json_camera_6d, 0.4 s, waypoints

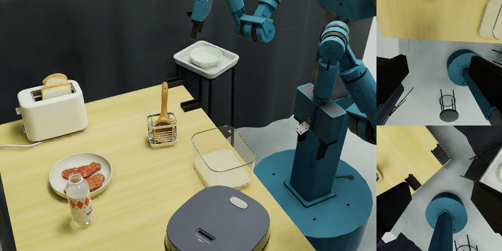R 33 -376 1951, -22 82 52, 27 -46 84, 72. L 328 54 1294, 0 77 64, -45 -57 69, 72. Base. Head 0 36. Camera 1170, 0 -78 -62
{"right": {"position": [0.033, -0.376, 1.951], "rotation": [-0.937, -0.327, 0.122, 0.271, -0.461, 0.845], "gripper": 0.072}, "left": {"position": [0.328, 0.054, 1.294], "rotation": [-0.893, 0.287, -0.348, -0.451, -0.568, 0.688], "gripper": 0.072}, "base": [0.000, 0.000, 0.000], "head": [0.000, 0.620]}

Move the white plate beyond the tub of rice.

{"right": {"position": [0.033, -0.376, 1.952], "rotation": [-0.937, -0.326, 0.124, 0.273, -0.463, 0.843], "gripper": 0.072}, "left": {"position": [0.328, 0.054, 1.294], "rotation": [-0.893, 0.285, -0.348, -0.450, -0.569, 0.688], "gripper": 0.072}, "base": [0.019, -0.006, 0.015], "head": [0.000, 0.620]}
